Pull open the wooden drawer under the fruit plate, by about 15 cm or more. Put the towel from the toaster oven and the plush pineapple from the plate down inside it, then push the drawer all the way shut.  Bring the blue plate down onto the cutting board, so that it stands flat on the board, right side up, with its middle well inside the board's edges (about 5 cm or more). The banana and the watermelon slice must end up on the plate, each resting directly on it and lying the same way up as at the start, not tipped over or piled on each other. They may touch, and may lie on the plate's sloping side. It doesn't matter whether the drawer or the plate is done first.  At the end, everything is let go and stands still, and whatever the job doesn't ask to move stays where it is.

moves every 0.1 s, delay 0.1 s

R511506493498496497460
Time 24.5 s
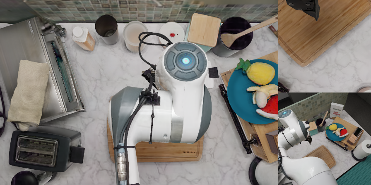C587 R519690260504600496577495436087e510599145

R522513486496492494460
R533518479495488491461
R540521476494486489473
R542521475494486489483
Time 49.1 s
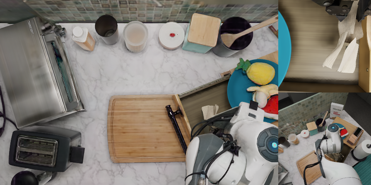C587 R567719226500600501592500538015e513597131

R498545497
R498544497
R499543497
R499542497
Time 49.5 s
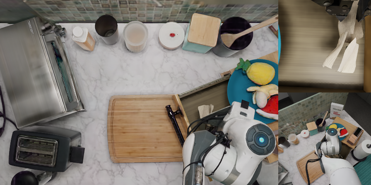C587 R567732226499600500592501539015e516598138

R499542497
R499538496
R499535496
R500528496
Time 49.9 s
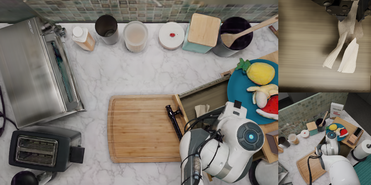C587 R567743226499600501592500539015e519599143

R498525495
R495521493
R493518492
R492516491498501501537
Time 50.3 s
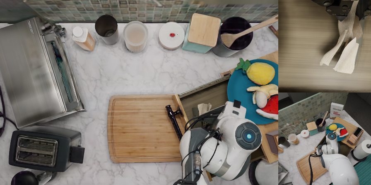C587 R569747228500600502592499539015e521600146

R492514491498501501537
R491513491498501501536
R493509494498501500526
R496502497499501500517
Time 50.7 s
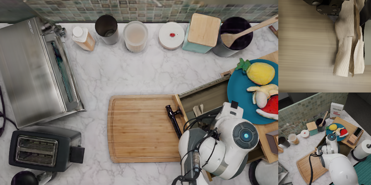C587 R568750226500600501592500539045e522601148

R496499498499501500507
R495489498
R496480498
R496467498
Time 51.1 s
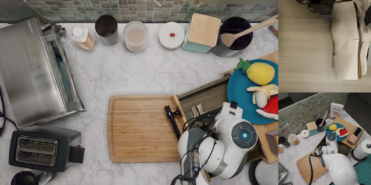C587 R568750226500600501592500538052e522601147

R496455498
R497439498500501500535
R499427500500501500535
R501420501501500500532
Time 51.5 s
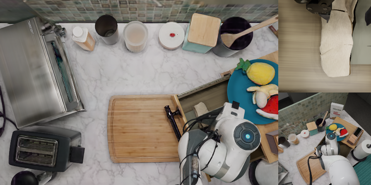C587 R566740225500600499592500538065e518599141

R501418502501500500523
R501429502501500501513
R500441502
R499461502
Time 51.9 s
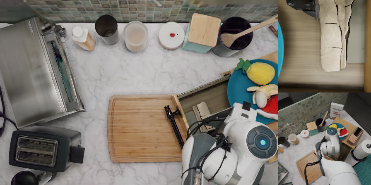C587 R567721225501600500593499538087e513597132

R499476503
R499485503
R499488503
R499488504
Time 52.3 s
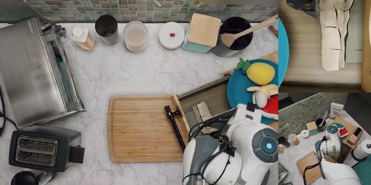C587 R567718224501600500593499537087e512596129

R499488504
R499489504
R499491504
R500495502
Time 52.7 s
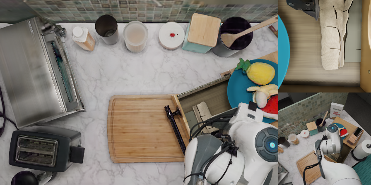C587 R567715225500600500593500537087e512596129

R500498500
hold
hold
hold
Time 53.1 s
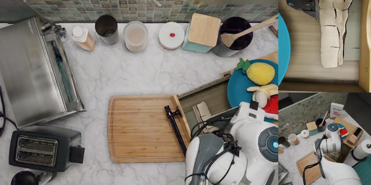C587 R567715226499600500592501538087e512596129

hold
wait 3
R501500502e501500501
R504498507500499500500e504501506
R511495516501497501500e509502513
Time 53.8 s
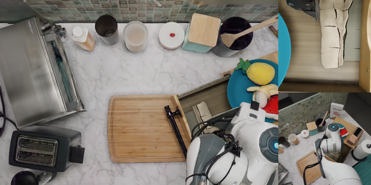C587 R567715225499600500592501538087e512596130

R519491526501494502500e515504523
R528489537501492503500e522506535
R536489546501490504500e528510547
R543491553500489504500e532515556
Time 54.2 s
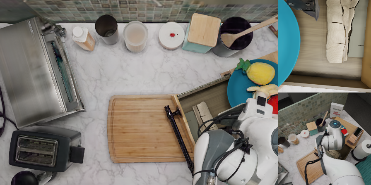C587 R572710232497600503589501545087e515597135

R549493558500487504500e535520564
R554495562500486503500e537526569
R556498564500484502500e536532572
R557500564499482500500e535538573
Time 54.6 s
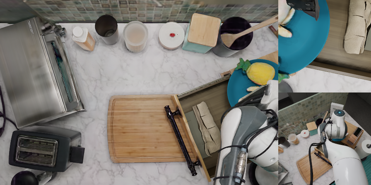C587 R584707244494600504583503555087e522601146

R555503563499481499500e533543572
R552505562499480498500e530548570
R548506560499479497500e527552566
R543508556498479496500e524554562
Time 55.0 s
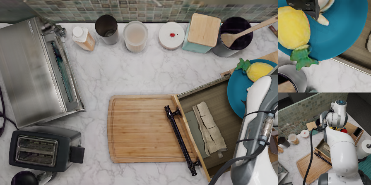C587 R599706261493600504569502572087e530611164

R537509553498479495500e521555556
R530510548498480494500e518554550
R525510543498481494500e515551544
R520509537498484495500e513547537
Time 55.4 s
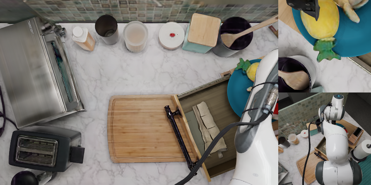C587 R605708273495600502555500584087e534621176

R516508529498487496500e512541530
R514507521498491497500e511533522
R513505514499496497500e509524515
R512504509
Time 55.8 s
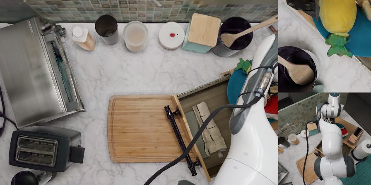C587 R607709280498600500542500591087e536629183

R511503505
R510502503
R509503502
R507503502
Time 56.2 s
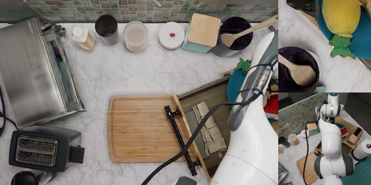C587 R608709281499600500542500591087e536631184

R505504502
R503503501
R502501501
hold
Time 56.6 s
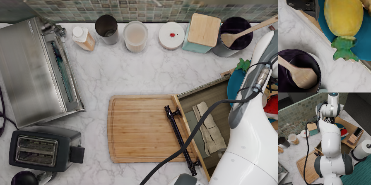C587 R609711282500600500542500591087e537633185

R500498499
hold
hold
R498499500
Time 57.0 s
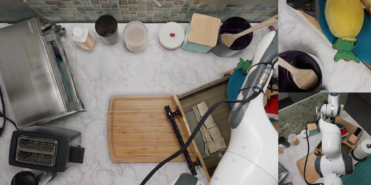C587 R610710282500600500542500591087e537633185

R498499500
R498499500
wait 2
R498510499
R498520498500502501500
R498533497500503501500
R499544498500504500500
R502544500501504499500
R502540502501503498500
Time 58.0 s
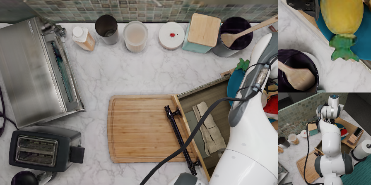C587 R609718280498600499544502590087e537634186

R502532502501502498500
R501526503502501498500
R501517503502501498500
R501511503502501498500
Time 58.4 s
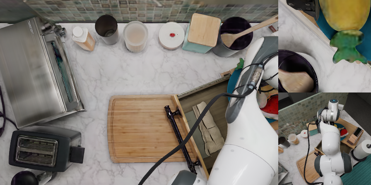C587 R609727280497600498545503589087e537635187

R501506503502501498500
R501505503502501497500
R501505503501501497460
R500504501501500498460
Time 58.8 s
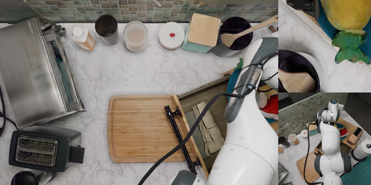C587 R609728281498600500545501589085e537635187

R500502499500500499460
R501500497500500499460
R499502494499500500460
R500502495499500500460
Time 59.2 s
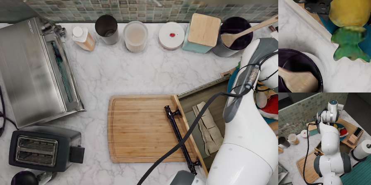C587 R609728282499600501546500589058e536635187

R500501497499500500460
R500500499499500500460
R501490500
R501480500
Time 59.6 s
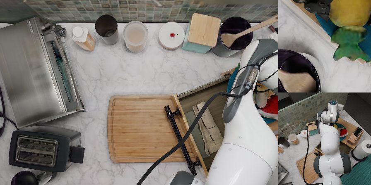C587 R609729281499600500546500589058e536634186

R501463500
R500448500
R500445500
R501448500
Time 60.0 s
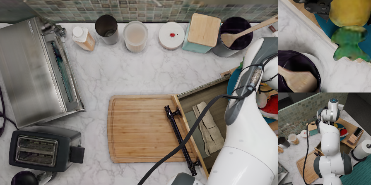C587 R609719281499600501546500589058e536633185

R502465499
R503481499
R504492499
R505496499
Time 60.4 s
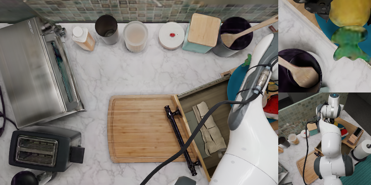C587 R608712281499600502546499589058e536631184

R505496499
R505496499
R507495501
R507494504
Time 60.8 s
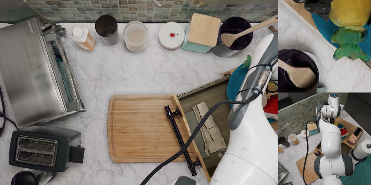C587 R608712280498600499546502589058e536631184

R505493506
R503494506
R500495505
R499497503
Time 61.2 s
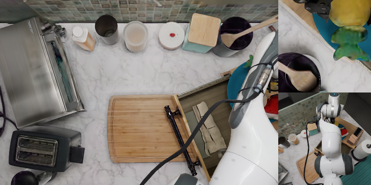C587 R610711281500600499546501589058e537633185

R499499501
hold
hold
hold
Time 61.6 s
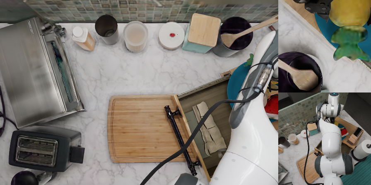C587 R609711281499600500546501589057e537632185

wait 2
R495501487501503499490
R491501475502507498490
R486501462503510497490
R480498453504512496490
R475497446505513496490
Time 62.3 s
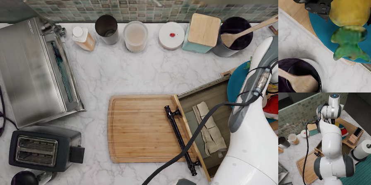C587 R610712276503600500553498585057e533626180

R471498442506513497490
R469501439506513498490
R469503438506514498490
R470504439506514498490
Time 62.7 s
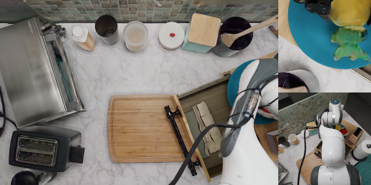C587 R606710265507600502562494578057e526614171

R470505440506513498490
R470505442507513498490
R469505443507513498490
R469506444508513498490
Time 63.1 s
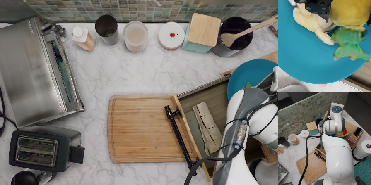C587 R602710248513599503574488567057e522604154

R468506445508512498490
R467507446508512499490
R466507447508512499490
R466509448509512499490
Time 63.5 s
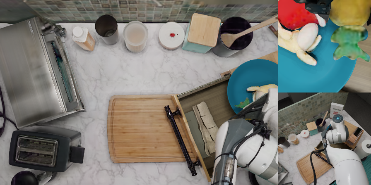C587 R599710236519598504580482557057e520599140

R466510449509512499490
R468517451509511500490
R470524454509510500490
R476535464508508500490
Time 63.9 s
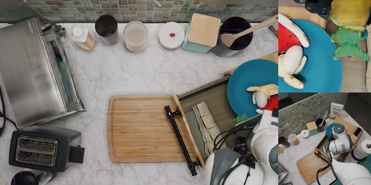C587 R594711220524597506587476543057e519597124

R481545473507506500490
R486551486505503501490
R491555494504501502490
R496556500502500502490
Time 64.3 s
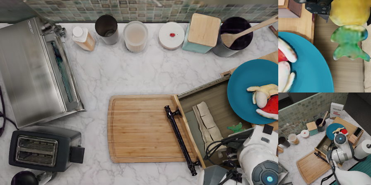C587 R592722214525596509589474537057e518597121

R501558502
R503559503
R504559504
R503556503502501502490
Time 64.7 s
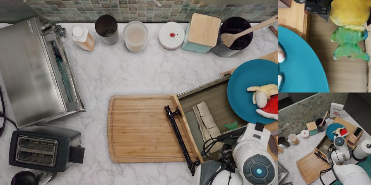C587 R595736215525596508589473538057e521598132

R504551502
R504542501
R505534501
R504521500
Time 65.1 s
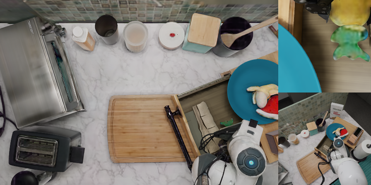C587 R596748216525597508590474536057e523600144

R502512500
R499507500502499501526
R498504499502499501526
R497504499503499501526
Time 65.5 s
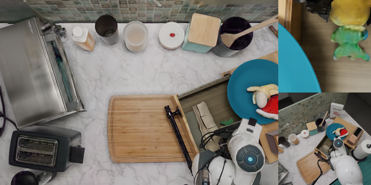C587 R597751217525597508590474536064e524602149

R496504497502499501518
R496504496501499501508
R496503495
R494490495
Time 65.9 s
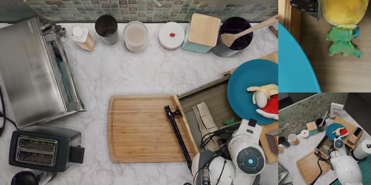C587 R597751217524597510589474537082e524602148

R492477496
R487457495
R481439492
R476427489
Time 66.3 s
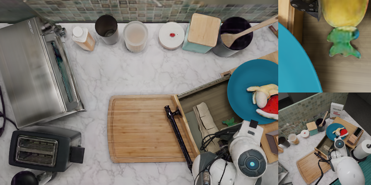C587 R596745217524596510589474538082e523600141

R474421487
R475430486
R478441487
R484462488
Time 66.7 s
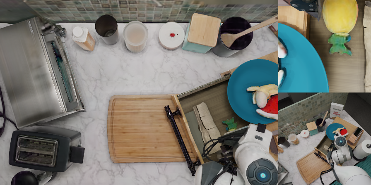C587 R591725216523597512589475538082e519597124

R490479489
R494491490498502498500
R497496491497503498500
R499497492497503498500
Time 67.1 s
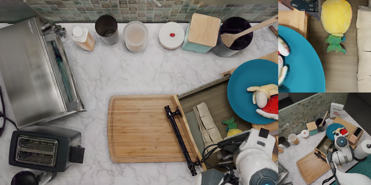C587 R589721214522597512589475538082e517597116

R499495495498502498500
R500495497
R500496499
R500497500
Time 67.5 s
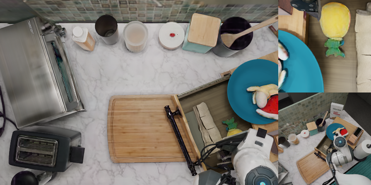C587 R589720213524597510589474537082e517597115

hold
hold
hold
hold
R488503496499501498460
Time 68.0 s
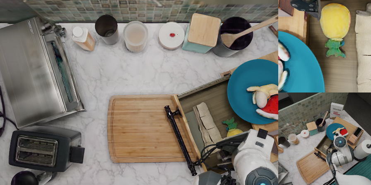C587 R589720213524596510589474537082e517597114

R476505492499501495460
R463506488499502493460
R457506484499502492460
R456505480500503491460
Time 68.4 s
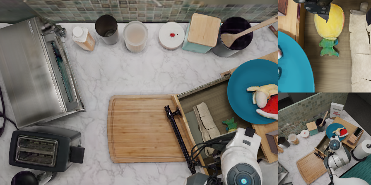C587 R582721212529595508588470536053e515597112

R457504478500503491460
R458504478500503491463
R458504478500503491473
R459504479500503491483
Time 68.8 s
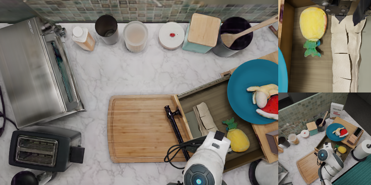C587 R566723207539592505586461535007e509598104

R459505479499502491493
R458505480499502491500
R457506481499502490500
R455508482499502491500
